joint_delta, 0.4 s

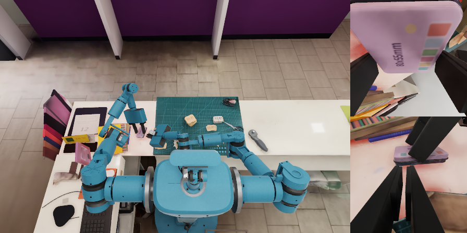R joints 151 -108 -5 77 32 -44 -139, 391 249 54, 27 74 -62, 94 -34 0, 4. L joints -137 -84 124 -61 -65 127 -19, 432 312 37, -64 -21 -74, -22 -87 44, 58. Camera -163 44 1284, 49 3 -87, 1 -100 -3

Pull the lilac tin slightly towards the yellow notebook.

R498497501499497497501499 L505484541460537511429494
